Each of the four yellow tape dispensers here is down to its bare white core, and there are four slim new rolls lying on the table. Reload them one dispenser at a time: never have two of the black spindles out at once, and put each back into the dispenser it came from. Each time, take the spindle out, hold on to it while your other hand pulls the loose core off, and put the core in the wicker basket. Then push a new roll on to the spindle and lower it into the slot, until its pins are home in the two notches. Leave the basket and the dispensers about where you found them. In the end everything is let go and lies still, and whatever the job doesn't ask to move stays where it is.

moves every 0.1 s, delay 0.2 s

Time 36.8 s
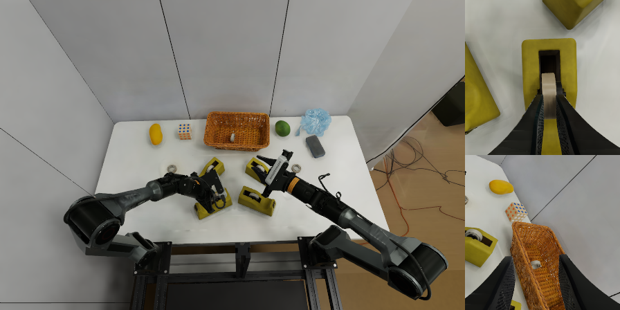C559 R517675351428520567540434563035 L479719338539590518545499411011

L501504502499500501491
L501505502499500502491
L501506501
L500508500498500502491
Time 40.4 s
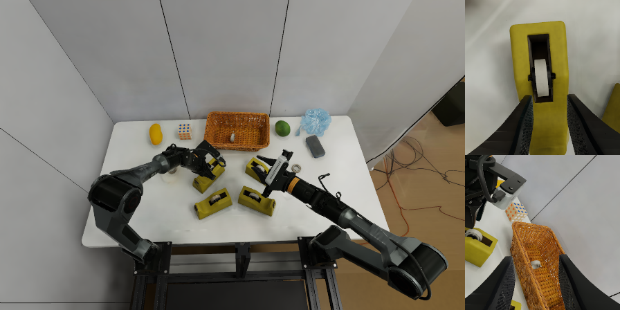C559 R517675351428520567540434563035 L471718368528592529574499433028

L500507506500498500500
L500515511500495500500
L502519512500495500500
L504520511501496500500
L503513507
L503506504
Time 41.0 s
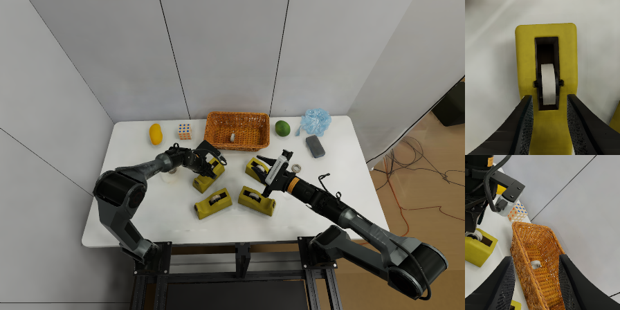C559 R517675351428520567540434563035 L471723370526592529577498436028

L502502502
L501502501
L501502500
L501502500
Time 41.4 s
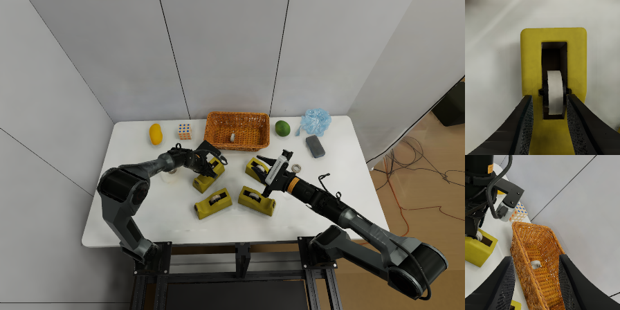C559 R517675351428520567540434563035 L471724371526592530578499437028

L501502500
L501502499
hold
hold
hold
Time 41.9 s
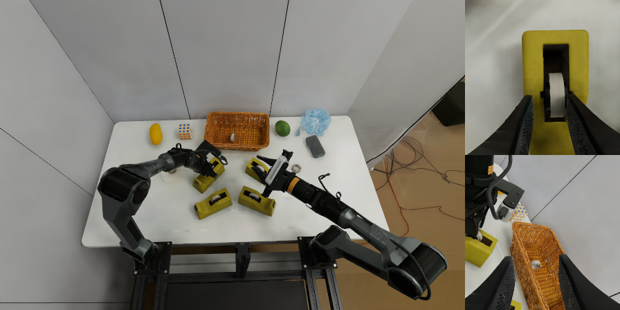C559 R517675351428520567540434563035 L471725372526591531578499438028

hold
hold
L501500498
L502500498
L502499498
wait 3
